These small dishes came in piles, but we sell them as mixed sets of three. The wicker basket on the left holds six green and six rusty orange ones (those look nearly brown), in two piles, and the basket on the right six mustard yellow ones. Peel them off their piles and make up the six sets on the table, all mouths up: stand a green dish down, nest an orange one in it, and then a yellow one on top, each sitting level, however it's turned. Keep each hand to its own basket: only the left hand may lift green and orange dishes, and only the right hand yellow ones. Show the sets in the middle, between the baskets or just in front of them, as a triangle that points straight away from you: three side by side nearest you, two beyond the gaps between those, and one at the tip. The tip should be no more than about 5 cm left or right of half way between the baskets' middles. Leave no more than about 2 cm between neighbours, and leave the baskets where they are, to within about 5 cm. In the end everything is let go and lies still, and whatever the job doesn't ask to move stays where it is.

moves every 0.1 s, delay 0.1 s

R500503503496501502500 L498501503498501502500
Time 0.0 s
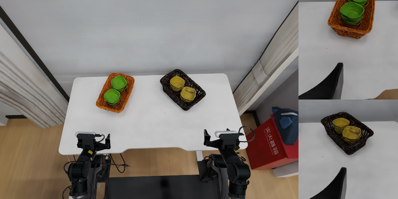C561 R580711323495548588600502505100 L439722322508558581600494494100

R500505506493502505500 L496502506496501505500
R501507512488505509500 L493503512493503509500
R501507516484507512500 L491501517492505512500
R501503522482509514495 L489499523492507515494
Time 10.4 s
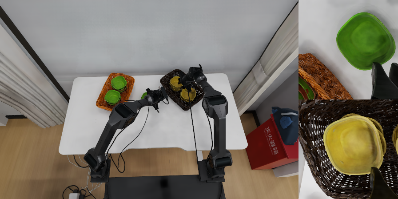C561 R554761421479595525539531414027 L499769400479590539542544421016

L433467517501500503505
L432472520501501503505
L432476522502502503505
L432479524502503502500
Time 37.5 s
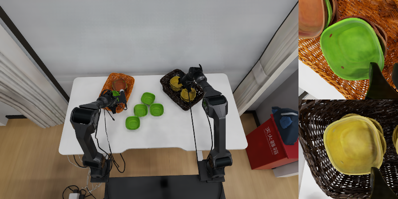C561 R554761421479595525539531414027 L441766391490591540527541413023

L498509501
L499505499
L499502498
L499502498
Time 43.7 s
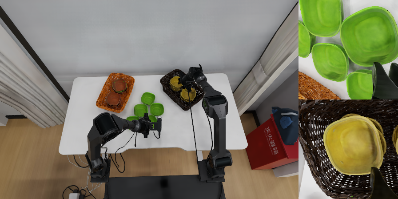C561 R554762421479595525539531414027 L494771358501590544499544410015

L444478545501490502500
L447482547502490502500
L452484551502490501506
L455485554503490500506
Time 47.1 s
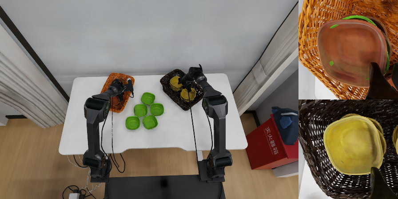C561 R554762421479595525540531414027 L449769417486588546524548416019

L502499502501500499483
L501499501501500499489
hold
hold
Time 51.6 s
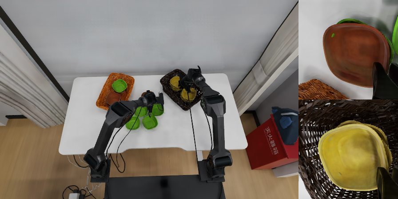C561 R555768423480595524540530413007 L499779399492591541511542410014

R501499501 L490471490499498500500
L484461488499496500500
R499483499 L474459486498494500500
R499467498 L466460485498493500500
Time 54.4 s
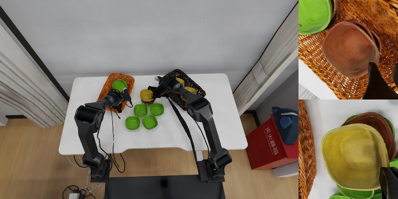C561 R508767403463592508589538476003 L446765389482592535540540418025

hold
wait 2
R507502506501501500498 L497512505500501498500
R513505511503501501498 L494524510501501497500
R512513510503501501498 L494524510
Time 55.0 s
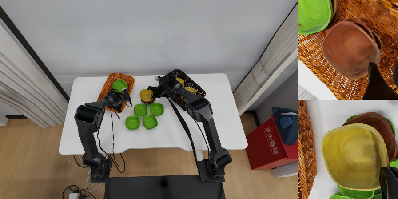C561 R508767403462592509589539476003 L445767390483592535541539418025

R510522506 L496517507
R507524502 L498507504
R505524500 L500502503
R505519499 L500500502501500500494
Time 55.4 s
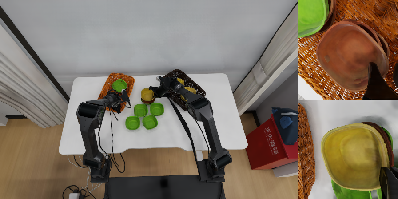C561 R510771405461591512588541477003 L444773392485592536541539418025

R505514499 L500499501500500500494
R505511499 L500499501500500500486
R505509499 L500499500500500500489
R505508498498501499514 L500499500500500500485
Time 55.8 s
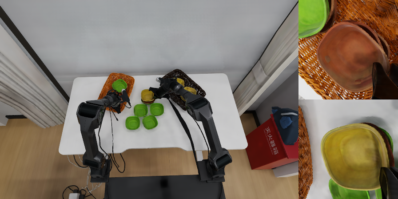C561 R509773406461591513588541477003 L444773392485592536541539418012

R505507498498501499514 L500499500500500500490
R509495498498504499510
R513482498497507499500 L500498500
R519473501497515499500 L501486499
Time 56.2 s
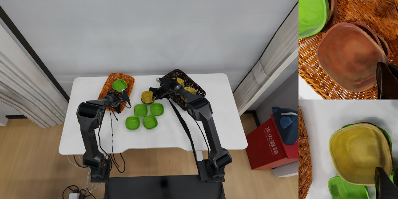C561 R510773405461591512588541475016 L444773392485592536541539418004

R523466503496522498500 L502474498
R527471505495526498500 L507457495500498500496
R529477505495528498500 L513444492501496500496
R531483506495528498500 L525443486501495501496
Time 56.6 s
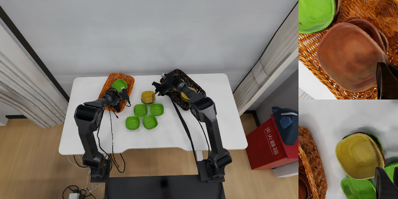C561 R515762407464591519579541454016 L444765391484592535542539418004

R531486507495529498500 L533446481500493501496
R531488508495529498505 L544459477500491501496
R532490509495529498505 L551470475500490500496
R532492509494529497500 L557488476500489500496
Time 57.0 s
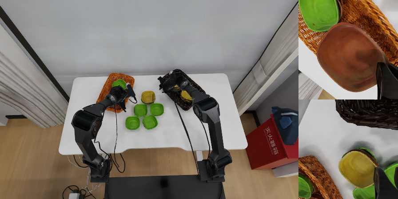C561 R523757410472592526560538430019 L455749386480592534546540421004

R533493510495529497500 L558501479500488500496
R533493512496529498500 L556517485500488501496
R533496513496529498500 L553527489500489502496
R535499514495529498500 L548535493500490502496
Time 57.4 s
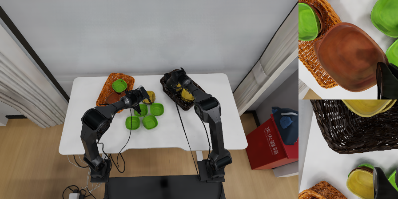C561 R531755414482594529535534413020 L475751379477592531555539426004

R535504514495529498500 L545539496501491502496
R535517513494528497506 L536537499501492502496
R533526513494528497506 L528532501502494502496
R524528509495520497500 L518524502502496501496
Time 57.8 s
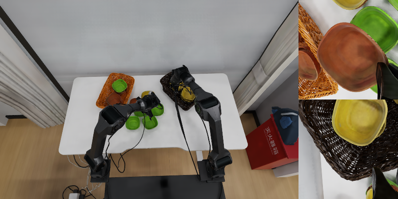C561 R540756419491595530506531405024 L489764377472592527561539431004

R517527505496513497500 L512518502
R511518502498506498500 L507509502
R508510501498503498500 L506503503
R507505501 L505499503
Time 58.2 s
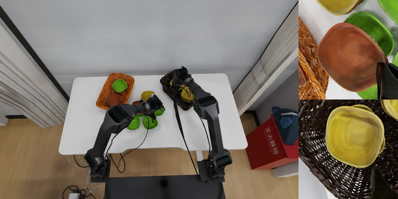C561 R544763421496596528493527404026 L491771377470592526563540433004

R507503501 L505498503
R507503500 L505498502
R507503499 L505498502
R506503499 L504498502
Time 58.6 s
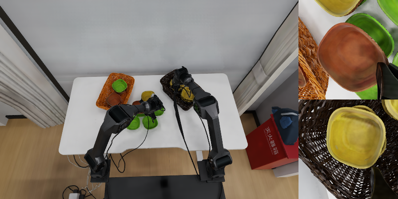C561 R544763421496596528493528404026 L492771377470592527563540433004

R504503499 L502499501
R502502499
hold
hold
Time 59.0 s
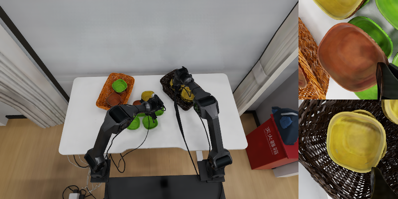C561 R545764422498596528493527404026 L493770378471591528563541433004

hold
R512513502500499501500 L502515500
R524526504 L505529500499500502496
R523528504 L505532500
R515522504 L503526500
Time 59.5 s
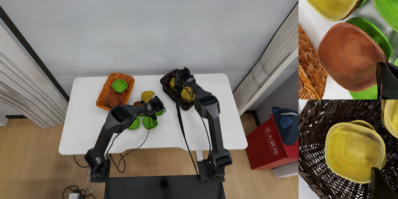C561 R550768422498596526493526404026 L493776378469591528562541433004

R503512502 L501514500
R497505502 L501506501
R494502501502499502494 L500502501
R495502500501499502494 L499502500
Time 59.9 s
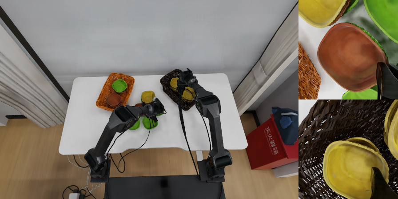C561 R554771422498596526493526404025 L494781378469591528562541433004

R495502500501499502487 L499500500500500500514
R495501500501499501490 L499499500500500500512
R496500500501499501485 L499491498500500500508
R497500500501499501489 L499484497
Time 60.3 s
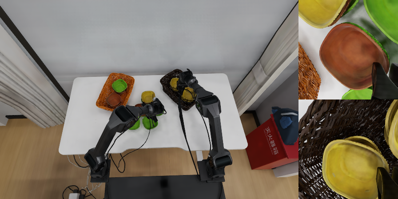C561 R553772423497596527493527404007 L494781378469591528562541433015

R498499499 L491472496500501500500
R499498499 L482464495500503501500
R499482498 L469464497500504502500
R499466498 L460467501500505502500
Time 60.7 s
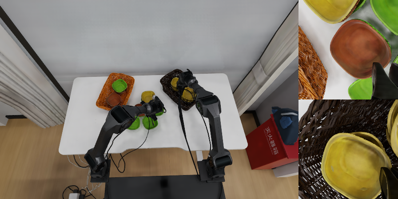C561 R553772423497596528493528404003 L493772377471591531561542433015

R493445491501493500498 L453473508500505503500
R487430485502487499498 L451476514500506502500
R472434473504480500498 L453480520501507502500
R461446461504476500498 L455482524501508502500
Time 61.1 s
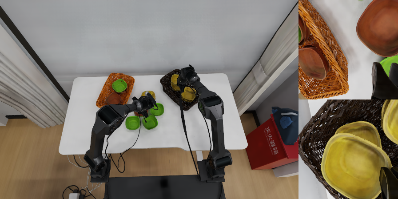C561 R551756420494596528501529404003 L479763380471590532556543430015

R450469453503473500498 L457486528502509502505
R445485450503472500498 L459488531501509501505
R442499453505471500498 L463491535501509501500
R441507457506471500498 L465493539501509501500
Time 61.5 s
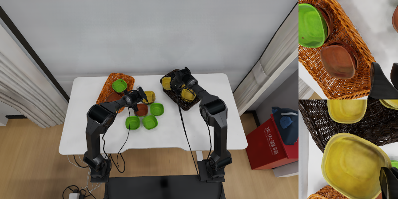C561 R535747404486595527529530409003 L466759389473589536550545426019

R440514461506471501498 L471495543502508501500
R439519463506471501498 L475500545502507501500
R440525467506473501498 L480507541501506501505
R440530469506474501498 L484512538500506500505
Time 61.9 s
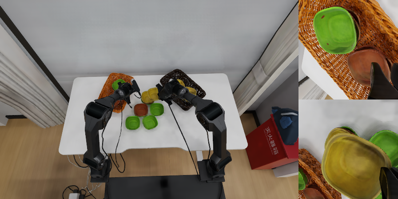C561 R516752390477594525557534425003 L456758404474588540542548423021

R447535475505479501498 L489515529500504500500
R454537480503483501498 L492516522
R468531488502489501498 L495515514
R478525494502494501498 L496513510
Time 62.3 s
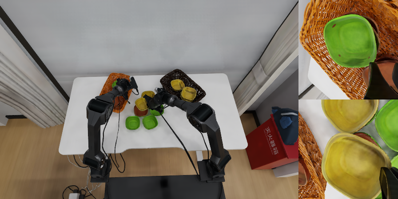C561 R500764380471593522573536442003 L453763413476588541539548421024

R487512500502498501498 L496508505
R492504503 L496503503
R495500504 L496500502
R496498505 L496499502
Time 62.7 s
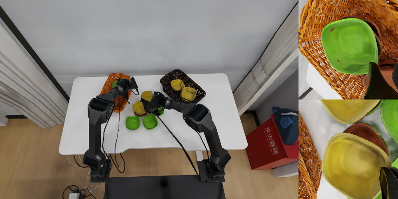C561 R497769379470593521575536444003 L454766414476588541539547421024

R496498505 L496499502
R496498505 L496499502
R496498504 L497500502
R498499502 L498500501
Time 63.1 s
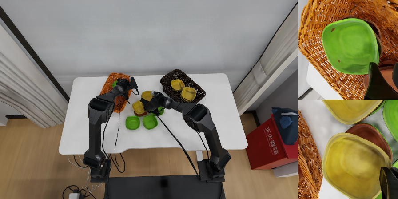C561 R496769379469593521574537444003 L453765415476588541539548421024

hold
hold
hold
hold
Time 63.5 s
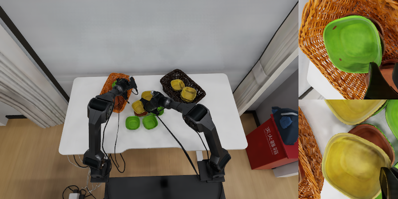C561 R495768380469593522574538444003 L452765415476588541539548421024

hold
R503512501503499497498 L498511504501502498500
R506523502506499495498 L496522508502503497500
R506525501505500495498 L496523507502503497500
R506523498502500497498 L494519503
R504515498 L496510500
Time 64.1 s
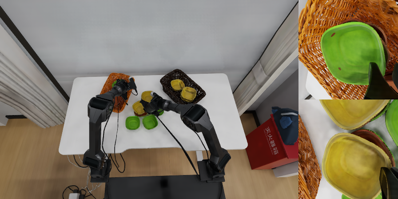C561 R496774381472592527576538447003 L452770417480588544538548421024

R503509498 L498505499
R503506498 L499503498500499500496
R503504498 L499503497
R504503498500500499514 L499502497499499501487
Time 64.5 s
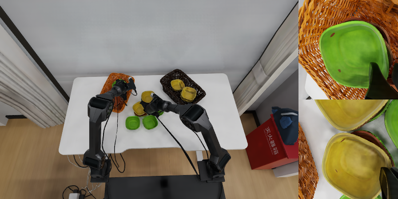C561 R496776381472592528576539447003 L451772418481587545538549421022

R504502497500500499514 L499503497499499501489
R506495497499500499510 L499502497499499501484
R507486497 L499501497499500501489
R516474499500498499500 L500500497
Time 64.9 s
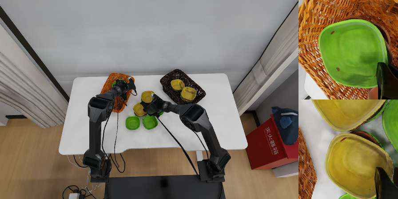C561 R497776380473592528576538448015 L451772418480587544539549422003

R525467500499498499500 L500499498
R535467503499497499500 L501483495
R542470507498496500500 L503466493
R547475509498495500500 L508446483500504500497
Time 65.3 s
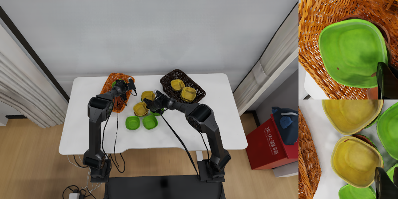C561 R503766382471592528578540451015 L451771417479588544538548421003

R549478509498494500500 L514434475500506499497
R549482510499493500500 L523436462500509499497
R549485510499493500500 L529443454499511499497
R548487510499492501500 L536457446498512499497
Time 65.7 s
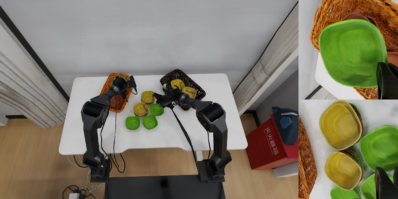C561 R518759387469591527581540456015 L455751408481588544532548418003

R548489510498492501500 L540465443498513499497
R548491510498492501505 L546476442498513499497
R548492510498492501505 L550483442498514499497
R548493511499491502500 L555493444498513498497
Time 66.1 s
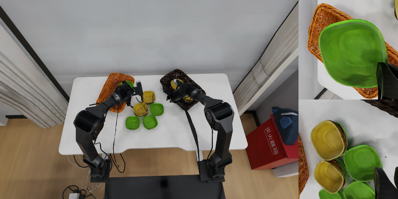C561 R534757392467591524584540462019 L468740389487589545519546413003

R547493513500491502500 L557499446498513498497
R546494515500491503500 L559507451498513498497
R545497515500491503500 L560513455498513499497
R545501514499492503500 L560521461499513499497
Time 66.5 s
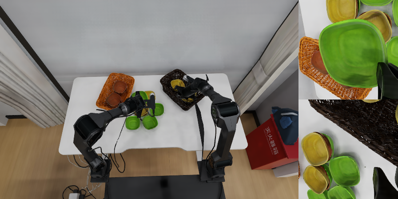C561 R550755398464591522586541470020 L488741371496590543505543410003

R544504513499492502500 L560530464498513500497
R544506513499492502500 L559539471498512500497
R544507514499493503500 L559544476499512498497
R541509512499494503505 L554551483500511497497
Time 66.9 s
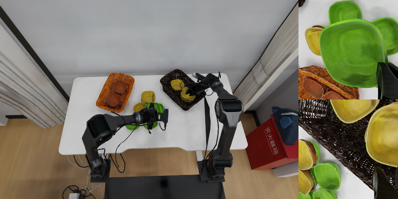C561 R566757403462591519588542477020 L505753359499591540490540409003

R537510511499494503505 L549556487500511497497
R528510509499495503500 L536553493500509497497
R522509507499496503500 L527547497500507497497
R513508504499498503500 L518533500500504496497
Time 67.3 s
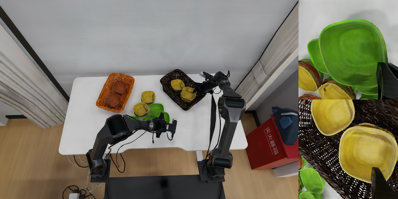C561 R578762408461590517589542481024 L517772354503592539480539410003

R507508502499498502500 L513523501500503496497
R502504500 L509512501500501497497
R500501499 L506504501
L504501501
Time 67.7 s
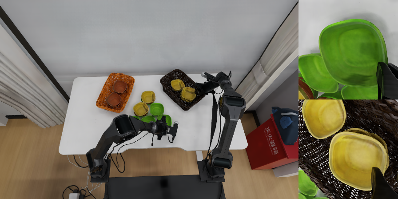C561 R581765409460590516589542482024 L520780354505592539477539411003

R500498499 L505499501
R500498499 L505499501
R500497499 L505499501
R500498499 L504499501
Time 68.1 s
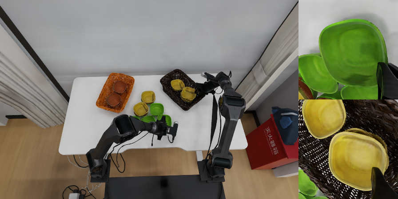C561 R581765409460590516589543483024 L520780354506592539478539411003

L504499501
L503499501
L501499501
hold
